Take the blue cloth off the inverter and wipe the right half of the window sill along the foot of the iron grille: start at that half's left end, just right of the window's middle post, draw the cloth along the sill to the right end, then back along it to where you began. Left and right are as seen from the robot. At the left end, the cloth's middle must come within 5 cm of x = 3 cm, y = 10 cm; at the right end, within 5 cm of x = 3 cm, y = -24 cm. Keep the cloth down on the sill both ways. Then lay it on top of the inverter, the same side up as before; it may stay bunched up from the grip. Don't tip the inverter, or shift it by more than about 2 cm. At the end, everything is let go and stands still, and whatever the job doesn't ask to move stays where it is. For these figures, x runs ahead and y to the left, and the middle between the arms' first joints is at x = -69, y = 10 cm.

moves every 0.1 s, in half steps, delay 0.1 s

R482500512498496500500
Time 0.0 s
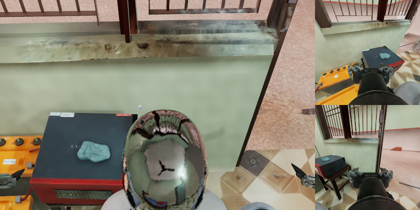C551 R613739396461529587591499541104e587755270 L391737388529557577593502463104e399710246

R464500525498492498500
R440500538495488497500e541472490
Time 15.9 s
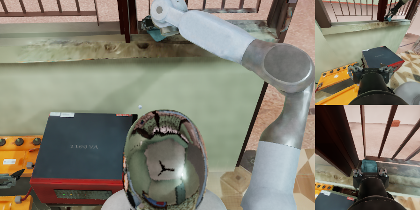C551 R499699500489573568599500516072e576643389 L391737388529557577593502463104e399710246

hold
hold
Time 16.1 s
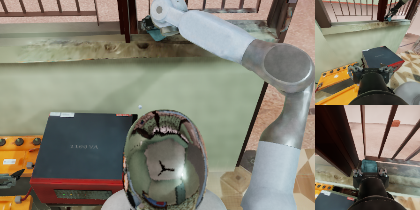C551 R499699500489573568599500516072e576643389 L391737388529557577593502463104e399710246

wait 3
R501492482502500500500
R501486461504500501500
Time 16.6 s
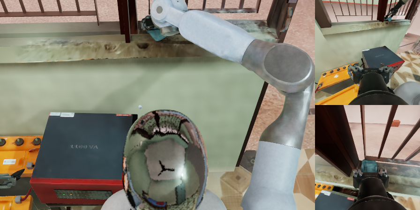C551 R499698500489572568599500516072e576642388 L391737388529557577593502463104e399710246

R495480434506494501500e558504483
R494482416506488501500e570512481
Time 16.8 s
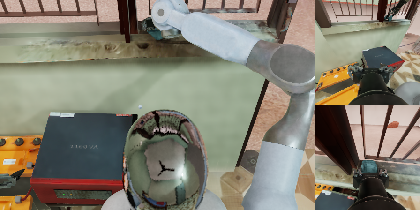C551 R500696496489571570599500516072e580642387 L391737388529557577593502463104e399710246

R488486394507480503500
R487486380506476501500
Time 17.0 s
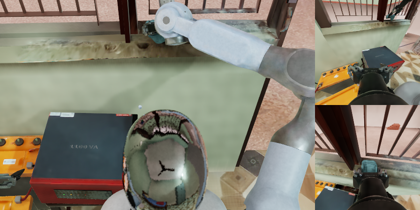C551 R500694488486569571598500520072e588643384 L391737388529557577593502463104e399710246

R485504377506472501500
R481528379509468502500e586544469
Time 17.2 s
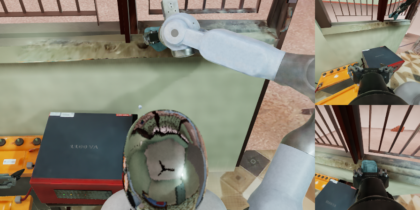C551 R499692476479567571596500528072e596643380 L391737388529557577593502463104e399710246

R483566391507466503500e582566480
R479590402505466503500
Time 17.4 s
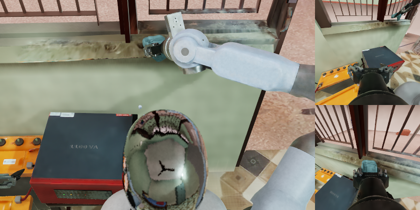C551 R498695466471563572593500538072e604647377 L391737388529557577593502463104e399710246

R482608416502470502500
R485616423502470502500
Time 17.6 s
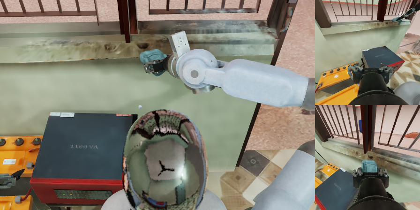C551 R496703458462561570588500548072e611653375 L391737388529557577593502463104e399710246

R487620431502472502500
R487620433501472504500
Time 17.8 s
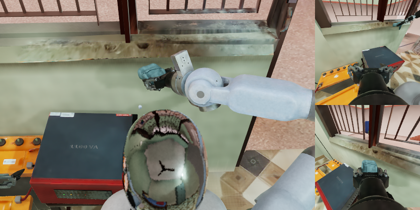C551 R495713451455559567582499557072e616660373 L391737388529557577593502463104e399710246

R485618434501472504500e537582489
R490620435499474504500e534586487
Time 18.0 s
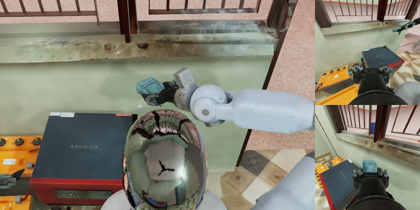C551 R493724445447557563576499565072e620666372 L391737388529557577593502463104e399710246

R485618434499474504500
R488616435501474504500
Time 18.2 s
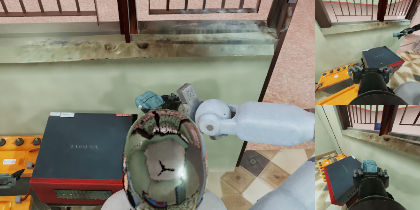C551 R492735440440555558569499572072e623674371 L391737388529557577593502463104e399710246

R486616439499474504500
R483616442499476504500e506568497
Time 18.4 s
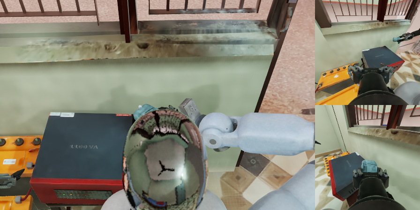C551 R490745434434553553562499579072e624680370 L391737388529557577593502463104e399710246

R467598466498486502500e484568523
R449584479496494501500
